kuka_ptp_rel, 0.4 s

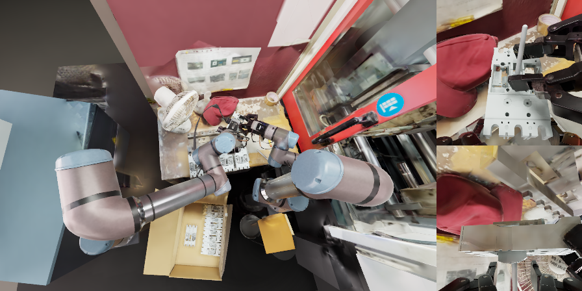R joints 66 -87 153 -198 -28 -44, 463 -253 205, 65 68 -34, -72 69 0, 44. L joints 14 -61 93 -150 -67 145, 413 -213 163, 48 -33 -81, -57 -82 0, 75. Camera 76 -3 974, 31 -14 -94, -17 -98 8

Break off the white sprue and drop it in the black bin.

R: PTP_REL {A1 0.07, A2 -0.12, A3 -0.06, A4 0.05, A5 -0.10, A6 0.17}
R: GRIP(4.0)
L: GRIP(34.9)
